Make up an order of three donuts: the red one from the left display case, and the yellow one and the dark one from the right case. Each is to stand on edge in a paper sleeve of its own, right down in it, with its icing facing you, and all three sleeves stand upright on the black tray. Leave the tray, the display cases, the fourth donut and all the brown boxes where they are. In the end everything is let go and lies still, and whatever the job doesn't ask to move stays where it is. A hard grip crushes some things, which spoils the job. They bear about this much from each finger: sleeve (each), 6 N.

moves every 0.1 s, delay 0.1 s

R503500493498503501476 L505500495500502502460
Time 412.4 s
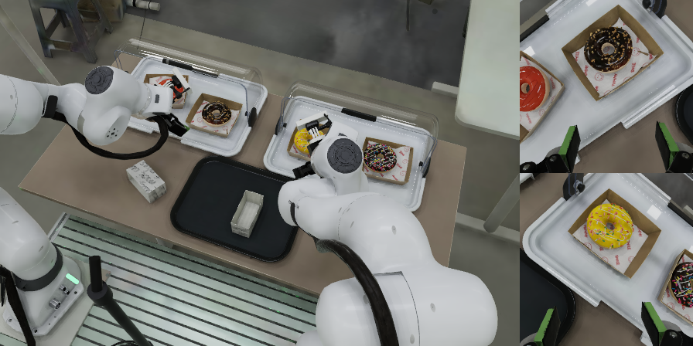C557 R539756428498585552592482534087e547647295 L443757467534586538562510422087e356648368

R505499487496505503476 L510501490500505504460
R511497473491510505480 L521501480499509507460
R514496463488514507490 L527502474498512510460
R520496451484519507500 L538503465497516513460
R522496445482523507500 L543503461497519514468
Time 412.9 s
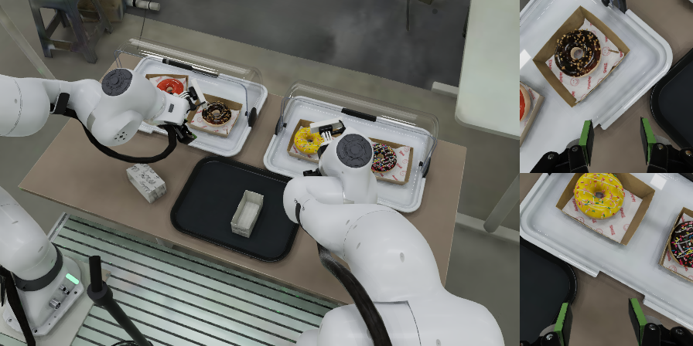C557 R545756416498592539598494517064e546648285 L452758456529590531547515413053e358648368

R523496441480524506500 L546503459496520514477
R522494443481524505500 L545503459496520514486
R520495451484521503500 L544502460495521513495
R517496459487518501500 L545503459494521512500
R511498472491513500500 L545503459493521511500
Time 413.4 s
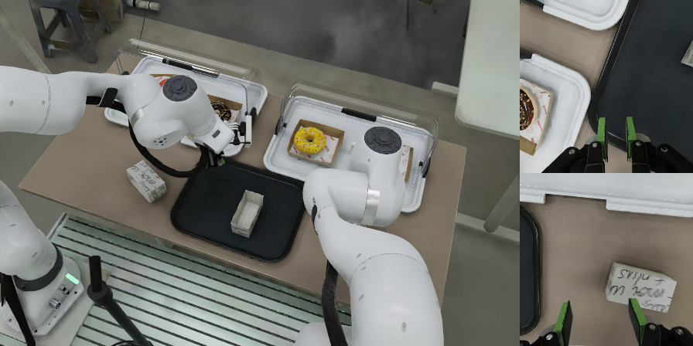C557 R556754388499600508597503475064e541653270 L475760434515598516506515401025e370649374

R508498481493508500500 L545503459493521511500
R504498492497504500500 L539502464493519509500
R502499498 L533501470494516507500
L522500481495511505500
L516500486497507503500
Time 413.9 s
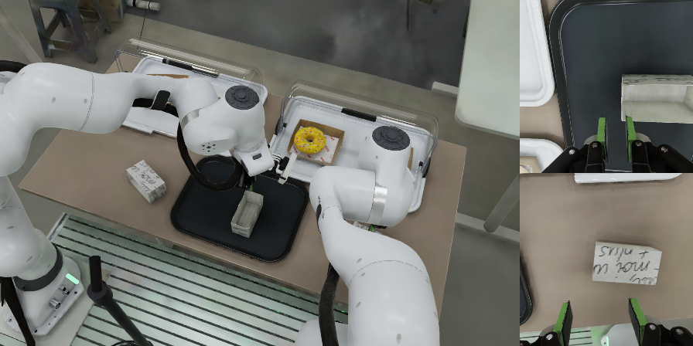C557 R559753381499600500593501464064e539654268 L495762415502600502470502404025e385654382

L507499495499503501500
L502499498
hold
hold
R504504495498501501500 L499503500
R508508491497502502500 L498507500
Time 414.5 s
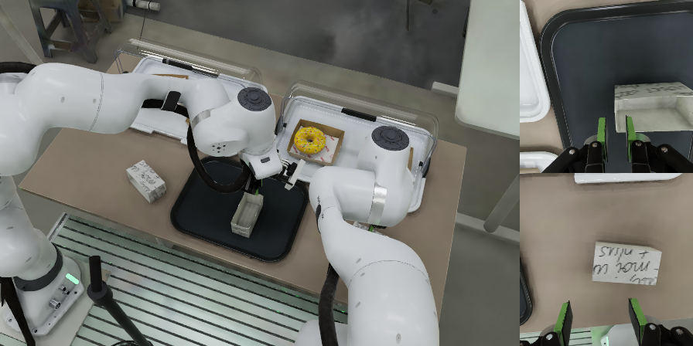C557 R559754381499600499593501464064e539654268 L497762413500600500466500406025e389656384

R516515485494504503500 L498514501
R520518482492505504500 L500519501500501500500
R516515486493503503500 L501516501
R516514487494503503500 L501515501
R517515483493505503500 L500516501
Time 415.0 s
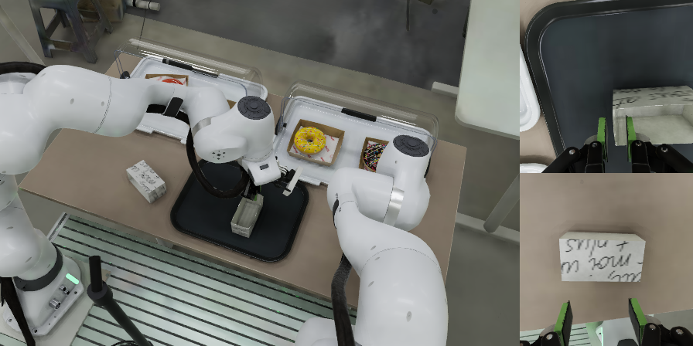C557 R567762373493599488590501457064e540652274 L497769413499600500466499406025e391657385

R517514484494504503500 L500515501
R512510491496502502500 L502512501
R508507493496502502500 L501507501
R506505494497502501500 L501504500500500500482
R504501499 L501503500500500500482
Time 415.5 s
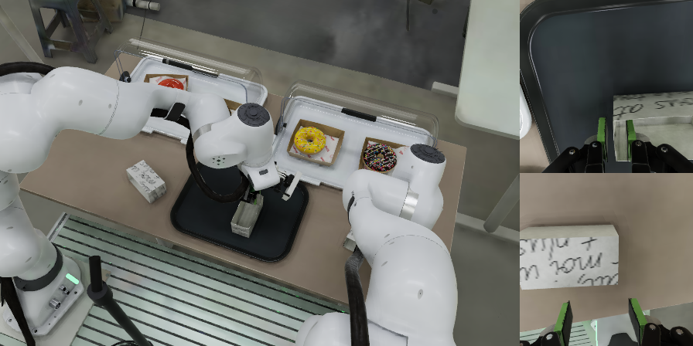C557 R573768367488597480587501452064e541650279 L496775413499600499466499406022e392658386

R499498501 L502501501500500500484
L501501501500500500494
L501501501498500501500
L501500501496500501500
L502499501491500503500
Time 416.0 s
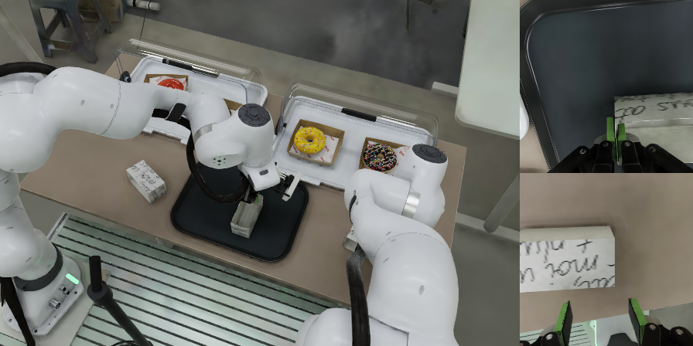C557 R573767367489597480588500452064e542650279 L496775413499600498466498406007e393658387

L502498502487500505500
L503496502486500505500
L504494502488501504500
L502489499493501502500
L502485499497500501500
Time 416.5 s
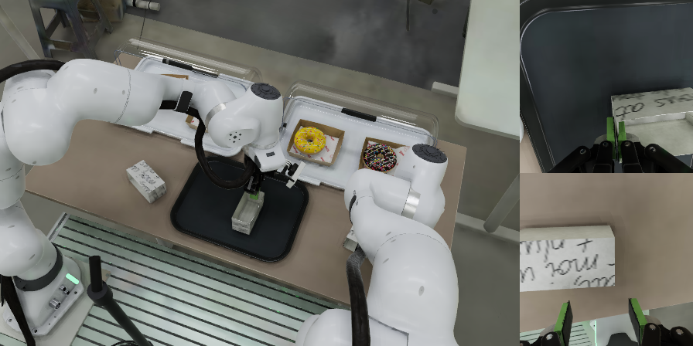C557 R573767367489597480588500452064e542650279 L497774414491597479467477409007e397662393

L501489499
L500492499
L501494499
L501491499
L500491499
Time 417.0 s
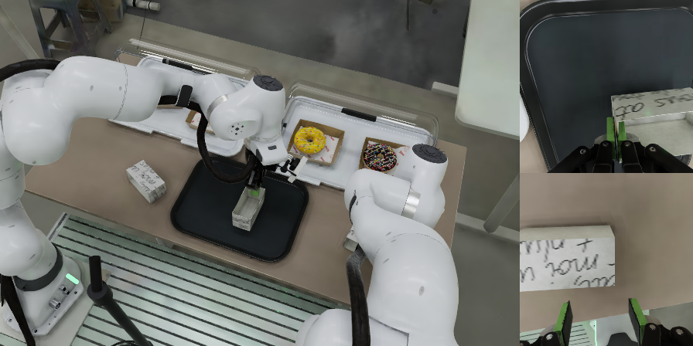C557 R573767367489597480588500452064e542650279 L497769414491597477467476409007e397662393

L500493500
L501494500
L501493499
L500494499
L500497499
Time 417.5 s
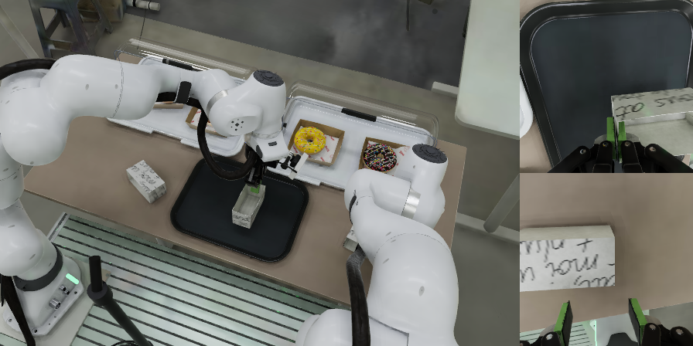C557 R573767367489597480588500452064e542650279 L497765414491597477467476409007e396661392

hold
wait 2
R500503499 L499500501500495500500
R499507498 L497500504500489500500
R499515498 L491501508500479499500
R498520497 L487501510500471499500
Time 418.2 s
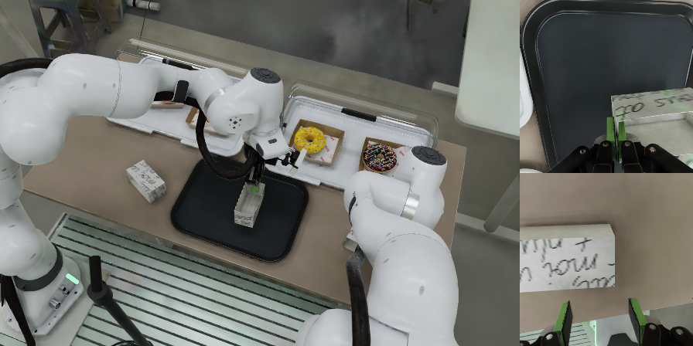C557 R573769366489597480588500452064e542650280 L496765415493597476479475405007e394660392

R498523498 L484502512500465499500
R498522498 L485502512500462500500
R499517499 L485502513501462500500
R500512500 L484502513501462499500
R502502504 L484501512501461499500
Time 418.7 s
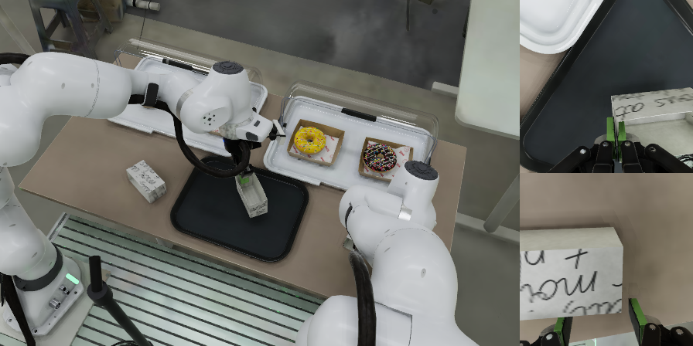C557 R572779364489597480588500452064e543649284 L489766422510597477543475413007e385655387

R503496507 L483502513501461500500
R507489514 L485504512501465500500
R510486519 L487505512501468500500
R514488523 L490509508502477502500
R515492524 L493512505503485505500
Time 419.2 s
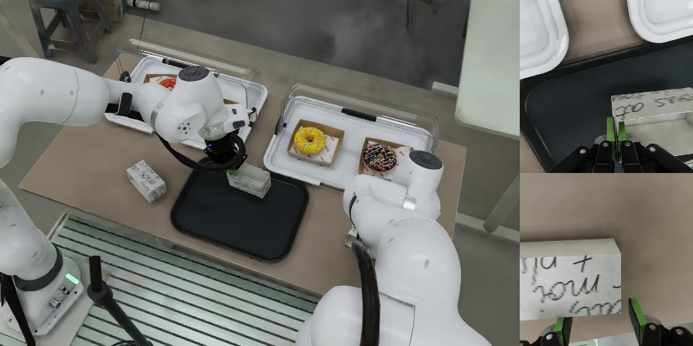C557 R575774371489597481587501452064e545648288 L481768428521597489587477458007e378651382

R516499525 L498513503504493508500
R516502526 L500514503505499509500
R516506524 L502508502503500508500
R515508523 L501504501502500507500
R511508517 L500501501502500504518
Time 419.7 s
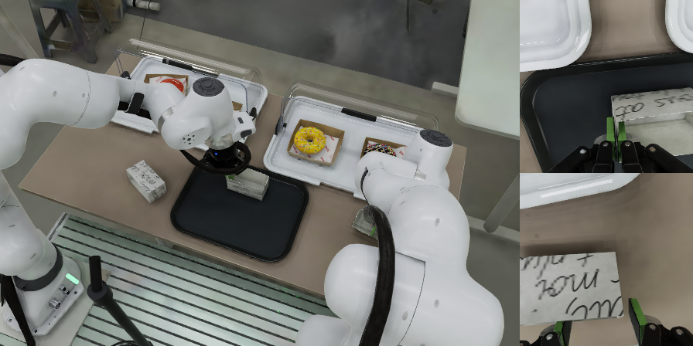C557 R583775384489597480587500451064e550647302 L480774429507600496593492465007e381653384

R508506512 L500501501502500503518
R505503505500500500460 L500501501501500501515
R504501501500500500460 L500500501500500501506
R506502499500500500460
R508503499500500500460
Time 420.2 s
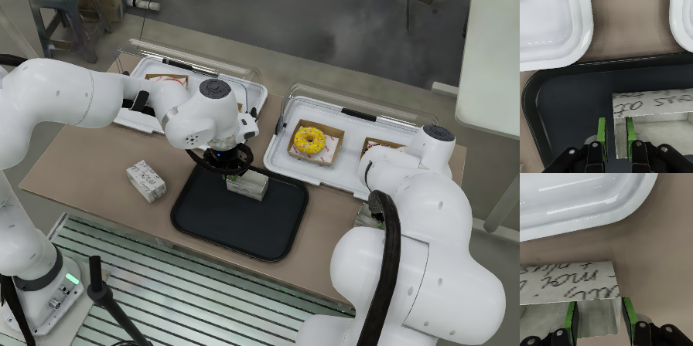C557 R585776387488597480587500451045e552647307 L480774429505600497593495465025e382653384

R509503499500500500467
R508503499500500500477
R507502499500499500487
R506502500
R504502501501500502500
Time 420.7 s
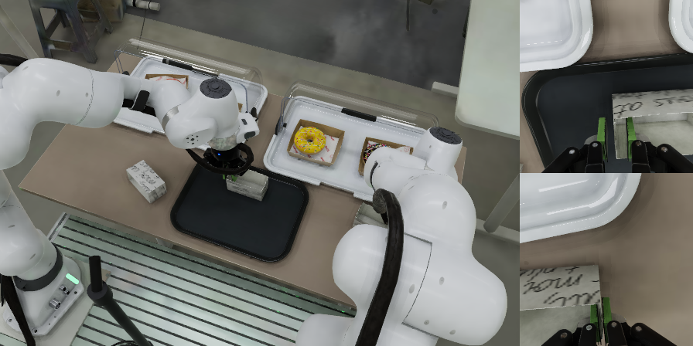C557 R588777386488597480587501451007e553647307 L480774429505600497594495465025e382653385

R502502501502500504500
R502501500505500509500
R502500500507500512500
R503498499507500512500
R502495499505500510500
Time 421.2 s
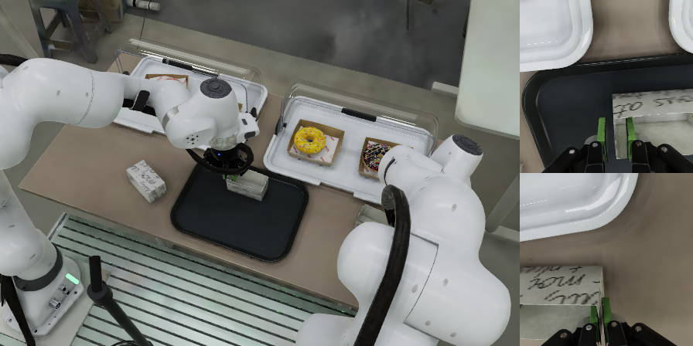C557 R589777386475596488586516452007e554647307 L480774429505600497593495465025e382653385

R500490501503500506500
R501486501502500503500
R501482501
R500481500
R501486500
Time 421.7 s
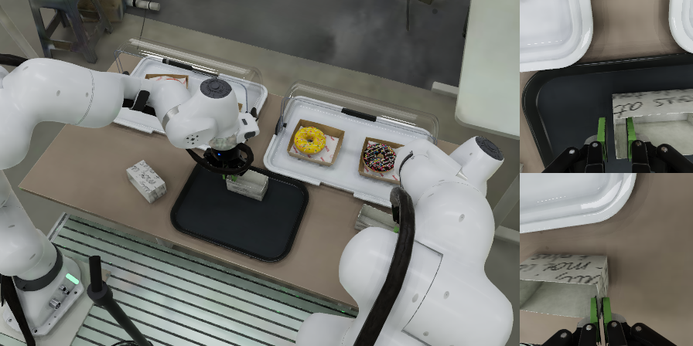C557 R589770386468594492584525453007e554647304 L480774429505600497593495465025e382653385

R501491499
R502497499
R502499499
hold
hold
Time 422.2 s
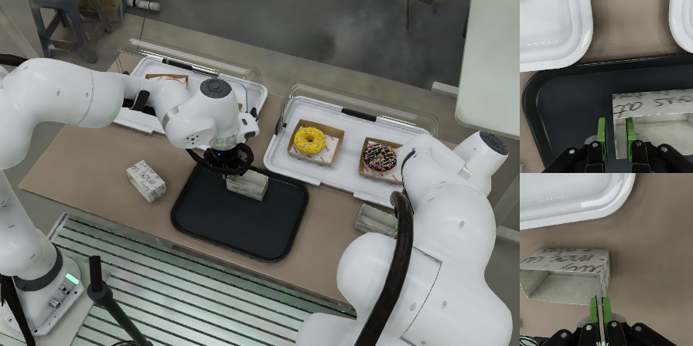C557 R589767385468594492584525452007e552647300 L480774429505600497593495465025e382653384

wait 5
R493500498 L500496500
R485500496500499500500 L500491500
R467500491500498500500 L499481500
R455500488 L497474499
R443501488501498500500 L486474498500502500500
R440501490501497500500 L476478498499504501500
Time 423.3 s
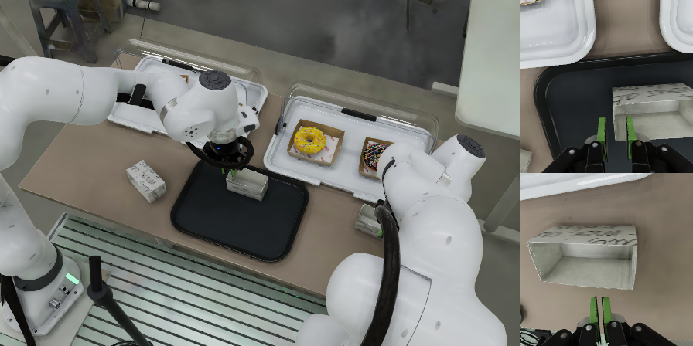C557 R572767381468594490586524456007e548647293 L479764429504600498593496464025e377651381

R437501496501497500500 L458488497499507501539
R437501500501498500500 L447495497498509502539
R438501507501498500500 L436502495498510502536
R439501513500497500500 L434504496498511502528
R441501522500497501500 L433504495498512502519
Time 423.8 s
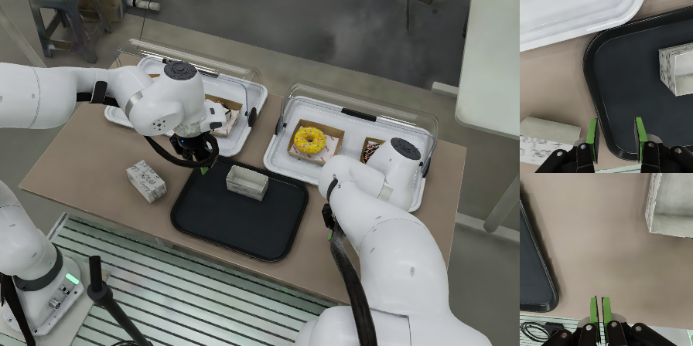C557 R539767381469595489589524461007e544648286 L451762428499600495586499449053e361648370

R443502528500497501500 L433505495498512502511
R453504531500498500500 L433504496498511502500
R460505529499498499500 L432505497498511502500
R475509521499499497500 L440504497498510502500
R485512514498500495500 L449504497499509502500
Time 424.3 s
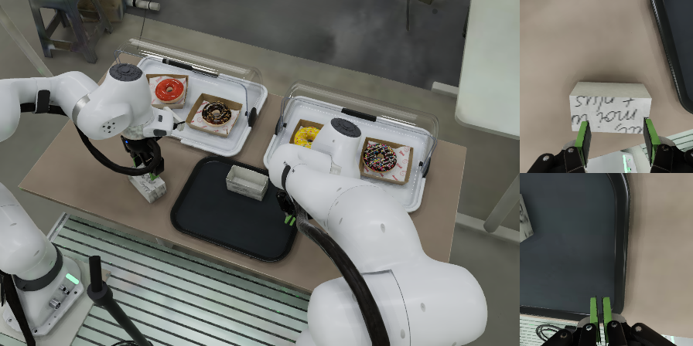C557 R518770394471595486591523465007e544647298 L420764426493599492575499434064e345649357

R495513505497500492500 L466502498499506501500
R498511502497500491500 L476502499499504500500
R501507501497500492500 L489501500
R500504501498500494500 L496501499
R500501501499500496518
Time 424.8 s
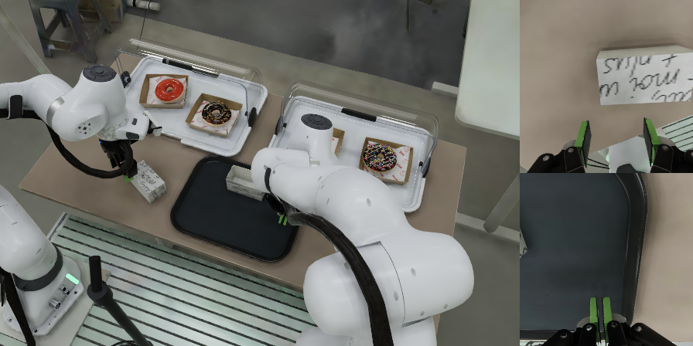C557 R515775396484597481593508465007e543648307 L406765426491599491569499427064e337652351

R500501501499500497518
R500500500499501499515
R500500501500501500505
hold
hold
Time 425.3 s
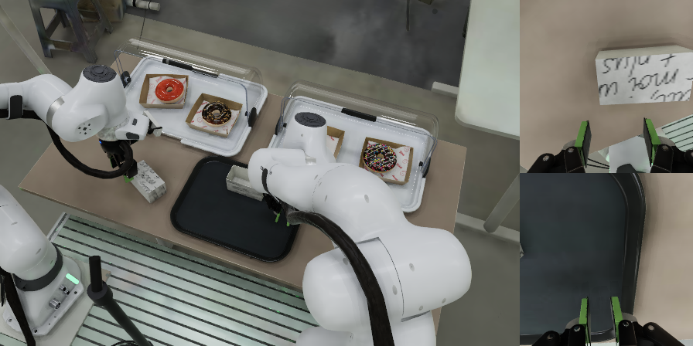C557 R516776396487597481593506465025e543648308 L406765425491599491569499427064e337652350

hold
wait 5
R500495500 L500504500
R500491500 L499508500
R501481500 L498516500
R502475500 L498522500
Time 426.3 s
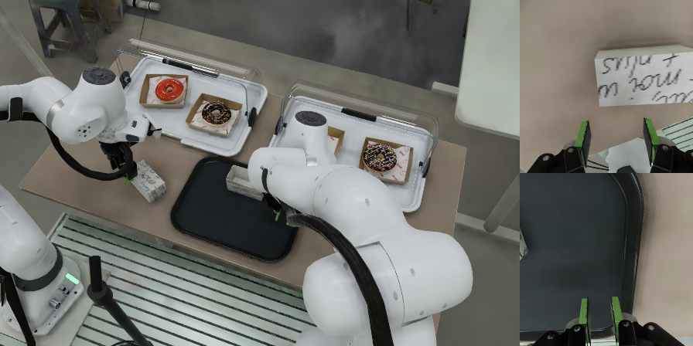C557 R516773396486597481593506465025e543648306 L406767425492599491569499427064e338652351

R513473498500500499500 L499525500
R524477496501501498500 L499524500
R543487495502502497500 L499516501
R554494493503502497500 L499511501
R564501492504502496500 L502501503
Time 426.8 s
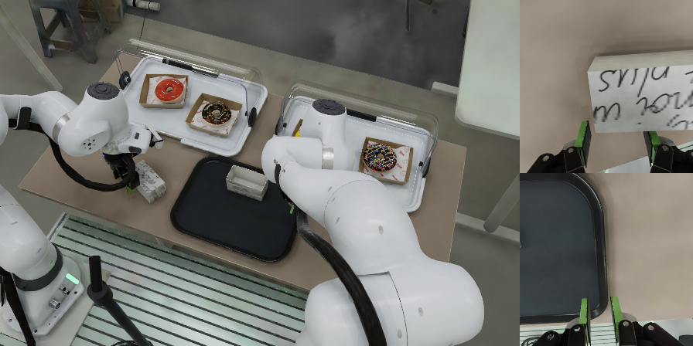C557 R528762395488598484593505463025e543647296 L405777425492599491569499428064e342650355

R566502492505502496500 L505496506
R567503492505503495500 L511489511
R568503492504503496500 L515486514
R567502493504502496500 L519488517
R567502493505502496500 L520492518
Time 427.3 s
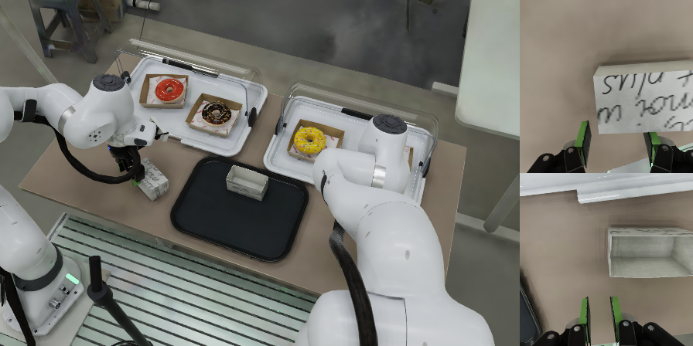C557 R562763391494600493591502458025e544648289 L410773430492599492569499427064e345649359

R559502493504502496500 L521498519
R552502493503502497500 L522501520
R535501497502502498500 L522505519
R525502498 L521508518
R510501500 L515507513
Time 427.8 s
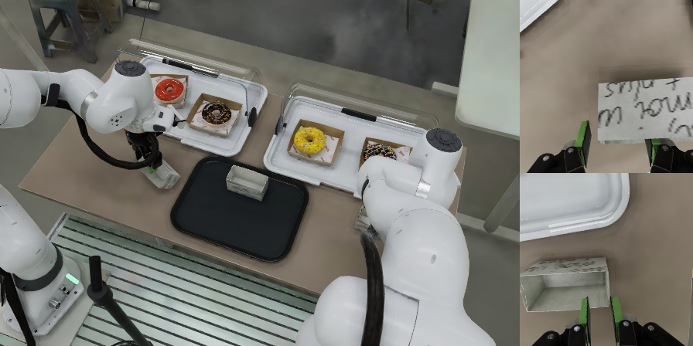C557 R588764388498600500589501454025e545648289 L420773439492599491569499427064e355648369

R505500501 L510505509
L503502505500500501460
L500501503500500501460
L497502504500500501460
L496501506500500500460
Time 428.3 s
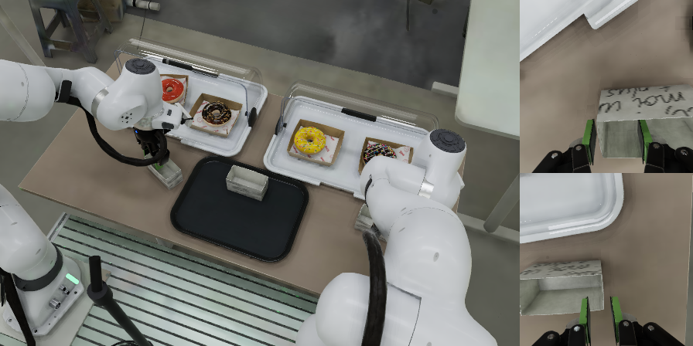C557 R590764388498600500589501455025e546648290 L423775443491599491569499427047e360648374

L495502508500500500464
L496502508500500500473
L497502506500500501482
L498501505500500501491
L499501503498500499500
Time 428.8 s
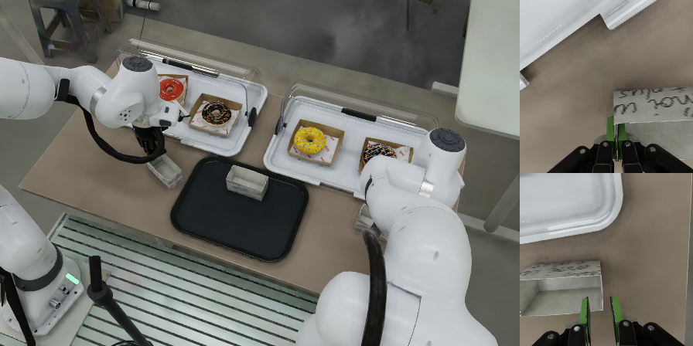C557 R590764388499600499589501454025e546648290 L421776445491599491569499428006e360648375

L499500502497500497500
L499500502493500493500
L499499502490500491500
L498497503489500491500
L499495503491501493500
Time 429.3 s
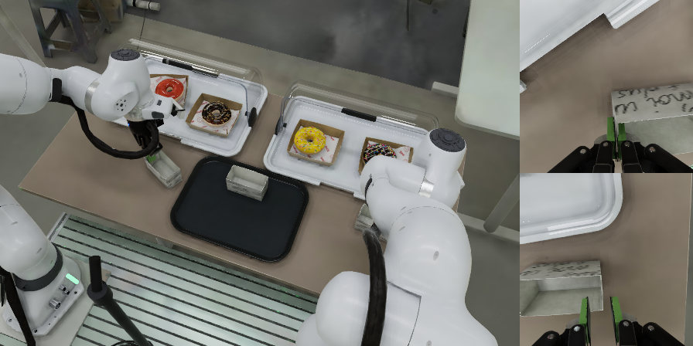C557 R590764388499600499589501454025e546648290 L421776446502598481568485429006e360648376

L501490501495501496500
L500486500497500498500
L500482500
L499480500
L499485501
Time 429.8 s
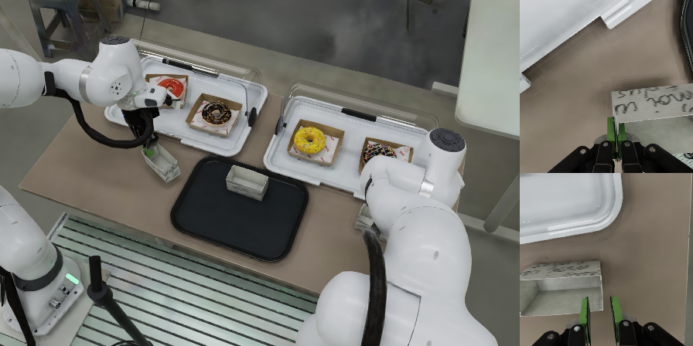C557 R590764388499600499589501454025e546648290 L421769446508596474567475430006e358648376

L499490500
L499497500
hold
hold
hold
hold
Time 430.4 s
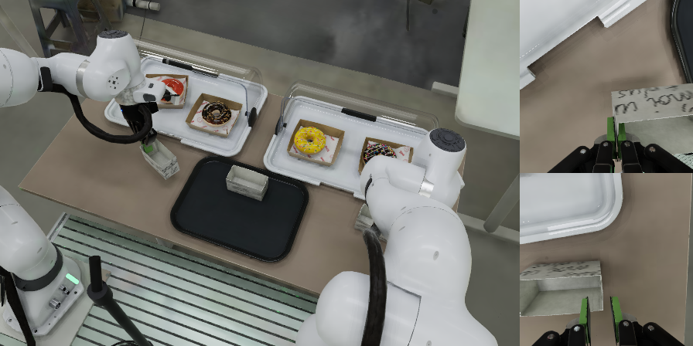C557 R590764388499600499589501454025e546648290 L421766446508596474567475430006e357648374

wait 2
R501504500501499499500 L506500495500498500500
R501507501 L513500490500495500500
R501515501501498500500 L529501476500490500500
R501520502 L539501468501486499500
R501523502 L547502460501484499500
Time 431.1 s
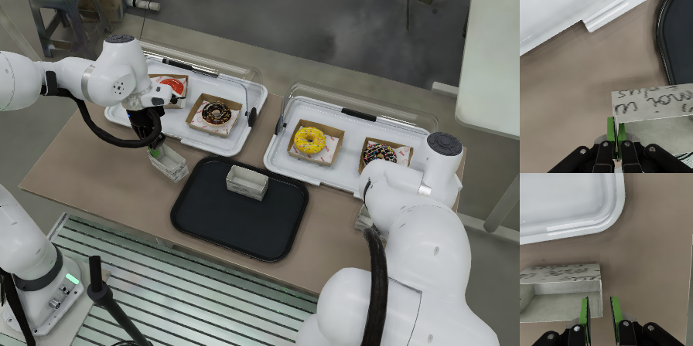C557 R590769388499600499590500456025e547647293 L431766438510596475576476440006e357648373

R500523501 L549502458500482499500
R499516500 L546504461500483500500
R499511501 L544505465501484501500
R499504501500499500482 L530510476502488503500
R499502501500499500482 L520514485502493504500
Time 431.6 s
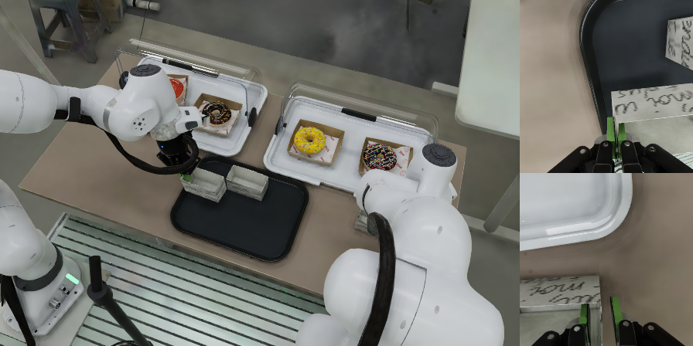C557 R591777388499600499590500457023e549647298 L452767420516597479590477462006e359648370

R499501501500500500486 L507515496503497507500
R500501501501500500495 L502513501504499509500
R500500500502500502500 L500508502504500509500
R500500500503500505500 L500504502503500507500
R500499499505500510500 L499502501502500504518
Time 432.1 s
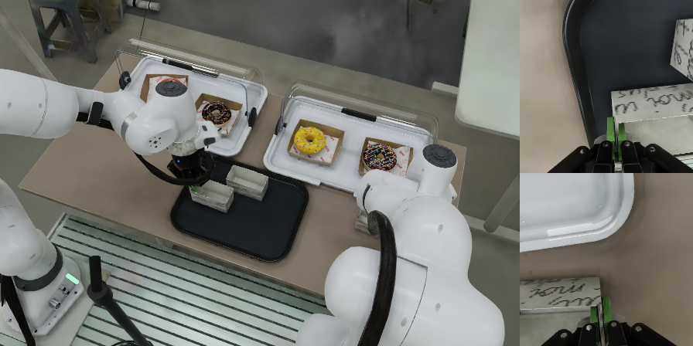C557 R591777389497600501590503457007e550647298 L456773418502599485593492465006e366648373

R500498499506500513500 L499501501501500502518
R500496500506499513500 L499501500500500501515
R500494501506499511500 L500501501500500501507
R499490502504500507500
R499486500502500503500
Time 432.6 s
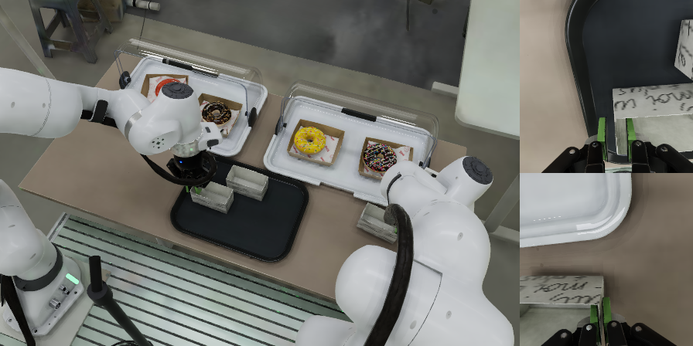C557 R592775388479597509588523458007e552647297 L455774418500599486593495465025e367648373

R497481500
R498479499
R499485499
R500490499
R499496499
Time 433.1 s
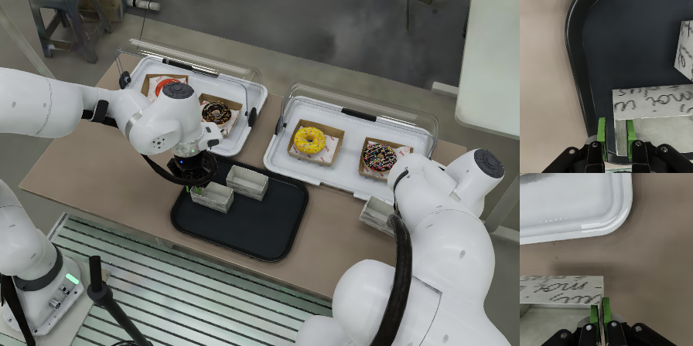C557 R591767388478597510588525458007e551647292 L455774418500599486593495465025e367648374

R500498499
R499499500
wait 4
R491500500 L500495500
R482500502 L500491500
R461500504500499500500 L499481500
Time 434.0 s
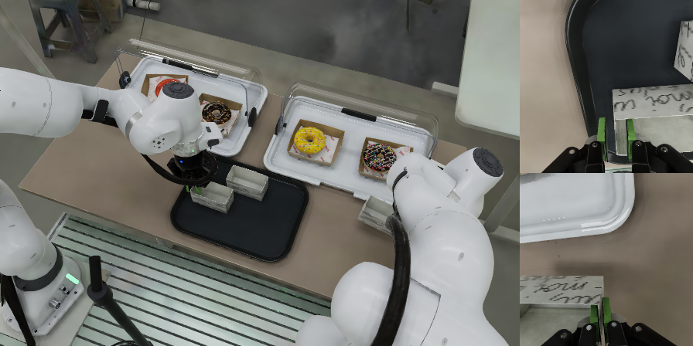C557 R588767388478597510588524458007e550648290 L456772418500599486593495465025e366648373

R448501507500498500500 L498474501501501500500
R436502508 L495473507503508499500
R434502508501499500500 L492476513504514499500
R432502508501498500500 L486486524507522499523
R432502508501498500500 L483491531510530500523
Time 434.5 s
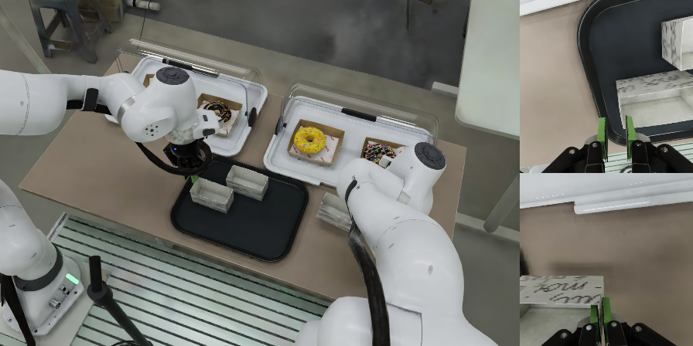C557 R560767392478597509589524461007e546648284 L453761422499600492586496450026e361648369

R432502509500498501500 L480497536511534501520
R433502508 L479500537511536502511
R437504508500498500500 L479501539511537503500
R441505509 L480501538512537504500
R458510507499499497500 L479500538512537507500
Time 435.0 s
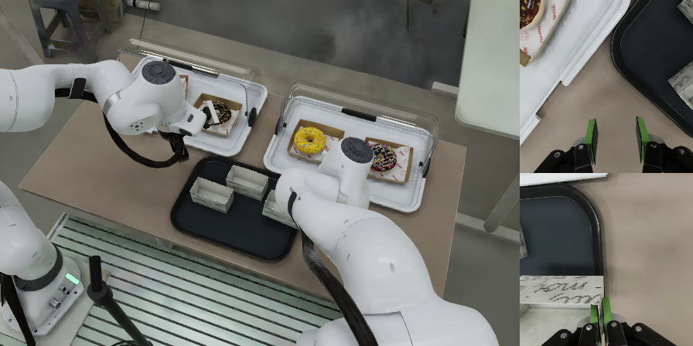C557 R525768395477597508591524465007e545648285 L443760442496599514537514408048e357648368

R472513505498499496500 L479501538511536508500
R490515503497500492500 L479500539511535510500
R497514503497500490500 L479500539511536512500
R502509502497500491500 L479500538511535514500
R501505501497500494500 L481501538511534515500
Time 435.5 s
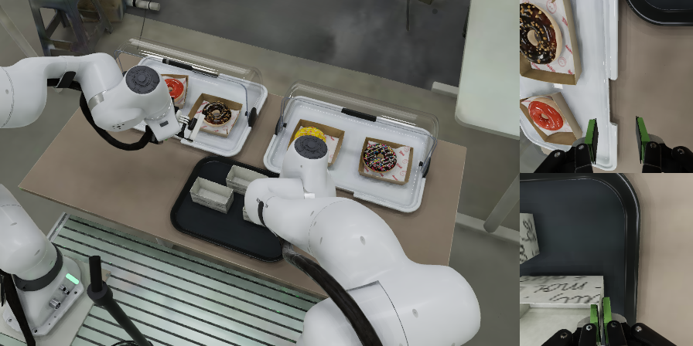C557 R515775396490599503593510465007e542648294 L431760464494592539460534415048e356648369

R501502501498501496518 L481501539511533517500
R500502501499500497518 L480501539510533518500
R499502501500500499515 L480500539510531519500
R500501501500500500505 L481500540510530520500
L488503542509525518500
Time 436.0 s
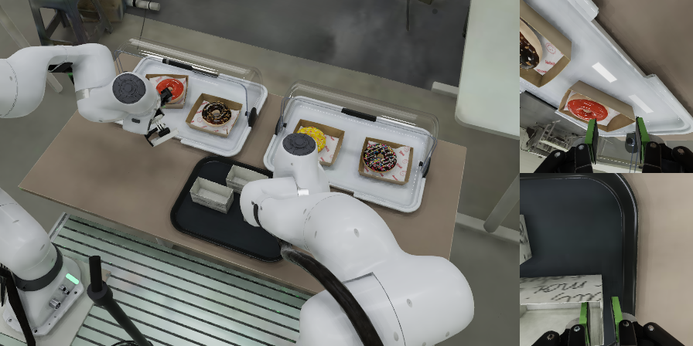C557 R516775396494600502593506465025e541647297 L421759483493582558413524456048e358648374

L495504545508520515500
L501510545505513510500
L505514542502507505500
L505515533501503502500
L503514527
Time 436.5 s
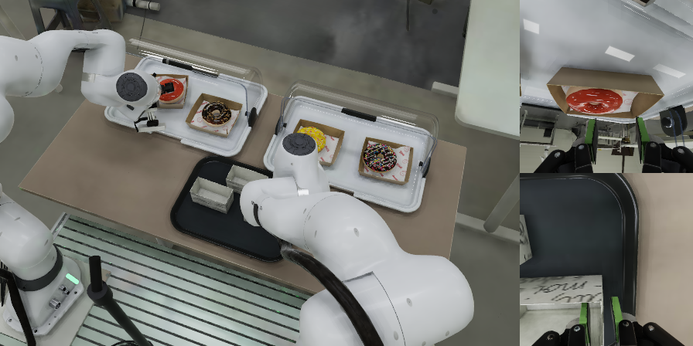C557 R516776396494600502594506465025e541647297 L419764505493574567402507483048e367650388

L501510515
L501507509
L500503503
hold
hold
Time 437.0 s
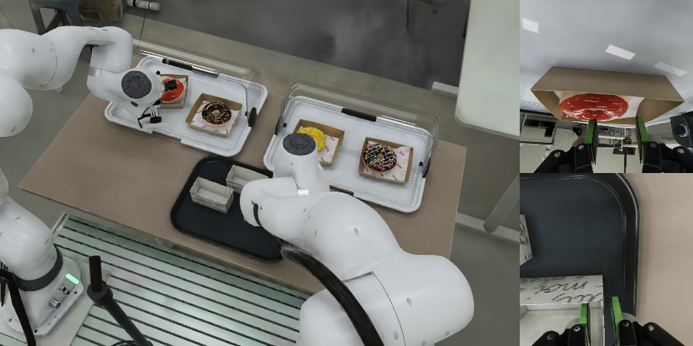C557 R515776396494600502594506465025e541647297 L419768511493574567402507483048e371653395

hold
R500496500
R501491500
R501481500
R501474499
R502472502501493498500
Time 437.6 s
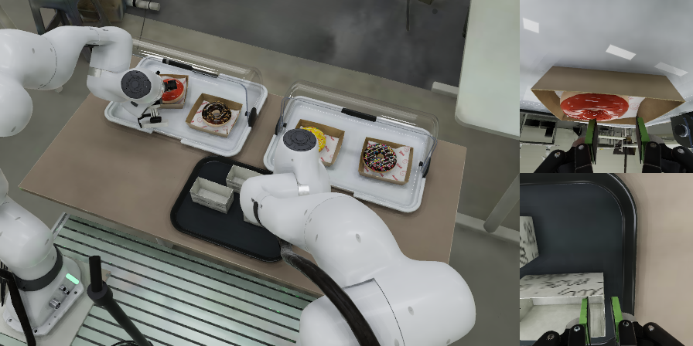C557 R515771397494600502594506465025e541648294 L420768511494574567402507483048e371653395

R504475505502486497500
R507484512504478496523
R509491516505471495523
R510497519506466493519
R509500521506464492510
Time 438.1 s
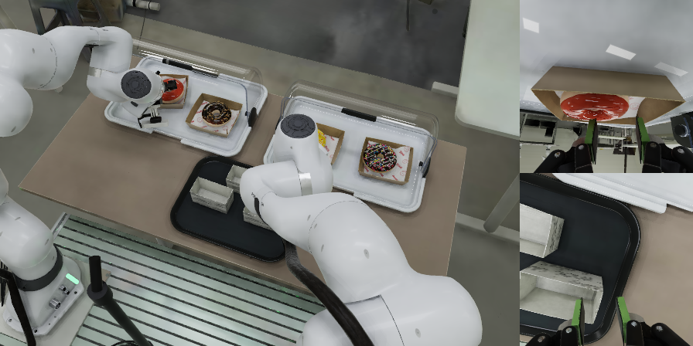C557 R518762402499600508600500504042e542648291 L420768511494574567402507483048e371653395

R509500522506464491500
R510500522505463490500
R510499522504464488500
R510499522504464488500
R510499522503464487500
